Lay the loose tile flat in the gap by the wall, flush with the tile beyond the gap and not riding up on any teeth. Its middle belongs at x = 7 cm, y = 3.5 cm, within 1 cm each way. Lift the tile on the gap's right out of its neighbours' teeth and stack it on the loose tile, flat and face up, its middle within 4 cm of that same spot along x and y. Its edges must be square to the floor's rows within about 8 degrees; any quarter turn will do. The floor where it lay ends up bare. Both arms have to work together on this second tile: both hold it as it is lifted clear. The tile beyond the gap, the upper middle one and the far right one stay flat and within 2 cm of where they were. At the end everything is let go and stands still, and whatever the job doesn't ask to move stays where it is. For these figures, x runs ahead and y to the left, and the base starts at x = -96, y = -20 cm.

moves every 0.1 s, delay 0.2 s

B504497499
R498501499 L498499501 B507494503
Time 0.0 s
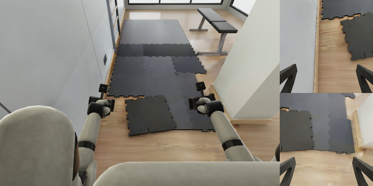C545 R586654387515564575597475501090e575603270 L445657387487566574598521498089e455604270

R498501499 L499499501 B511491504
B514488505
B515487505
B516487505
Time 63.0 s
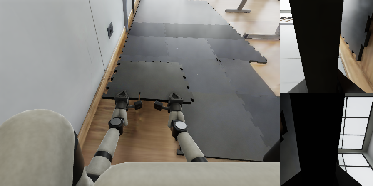C545 R546641389507505600500400505019e554609263 L477641394507505600499600495018e463607268

B515513498
B514513498
B514513498
B514514498
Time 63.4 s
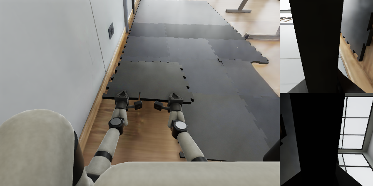C545 R546641389507505600500400505019e554609263 L477641394507505600499600495018e463607268

B515513498
B515513498
B515513498
B515513498
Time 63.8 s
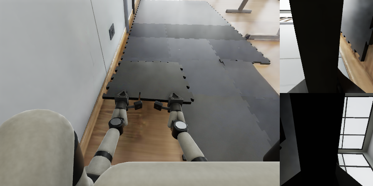C545 R546641389507505600500400505019e554609263 L477641394507505600499600495018e463607268

B515514498
B515514498
B515514498
B515514498
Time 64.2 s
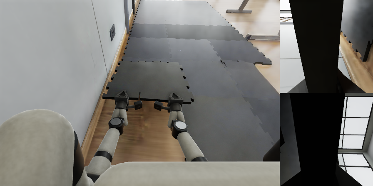C545 R546641389507505600500400505019e554609263 L477641394507505600499600495018e463607268

B515513498
B511510498
B507506499
B504503500
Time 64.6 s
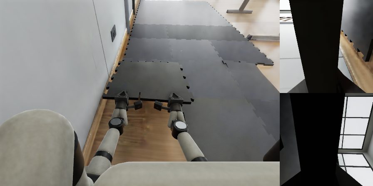C545 R546641389507505600500400505019e554609263 L477641394507505600499600495018e464607268

hold
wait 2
R494504504496499500490 L495504503496500500490
R488507508491499500490 L489507506491499500490
R483510510488498501490 L484510508487499501490
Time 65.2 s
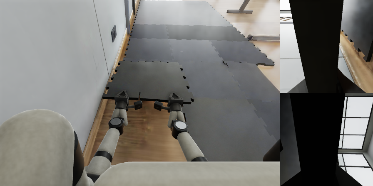C545 R546642390506508600500400508019e553609264 L476642394507508599499600492018e462606268

R481510509489498501490 L483508508488499501490
R487505506493499501490 L488504505493499501490
R492505504 L493506503
R495507502 L496508502
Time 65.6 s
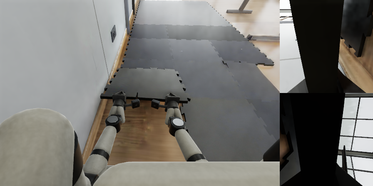C545 R542645393505520598501402520019e553608266 L472645396505520598498598480018e461606269

R496510502 L496511501
R497510501 L498511500
R498508501 L498508501e508501504
R499506501 L498506502e509501504
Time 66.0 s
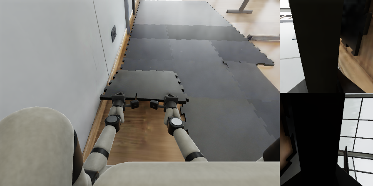C545 R541649393505521598501402521019e552608267 L471649396505521598498598479018e462605271

R498507501 L498507501
R497509500 L498509499
R497508500 L498507500
R498506500 L498505500
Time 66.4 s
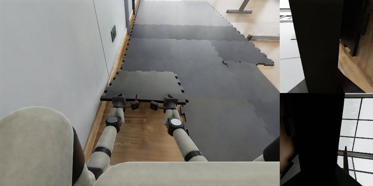C545 R541650393505519598501402519019e551607269 L472650397505520598498598480018e464605272

R498505500 L498505499
R498505499 L498505499
R498505499 L498504499
R498505499 L498505499
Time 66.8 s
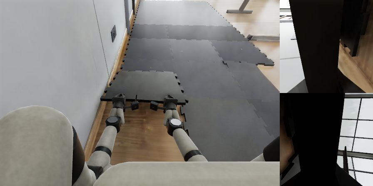C545 R541650393505519598501402519019e551607269 L472650397505520598498598481018e464605273

R498505499 L498504499
R498504499 L499504499
R498503499 L499504499
R498503499 L499504499
R498503499 L499504499
R499503499 L499504499
R499503499 L500503499
R499502499 L500503499
R499502500 L500503499
R499502500 L500503499
L500502499
L500502499
L500502499
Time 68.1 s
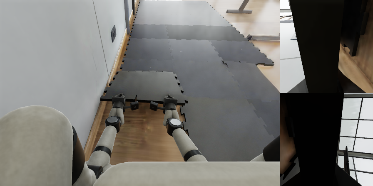C545 R541651393505520598501402520018e551607270 L471651397505520598498598480018e464605273

L500502499
L501502499
hold
R500500500501500500540 L501501500500500499540
R500500500501500500540 L501501500500500499540
R500502499499500500540 L500503499500500499540
R500507497497500500540 L500507497498500500540
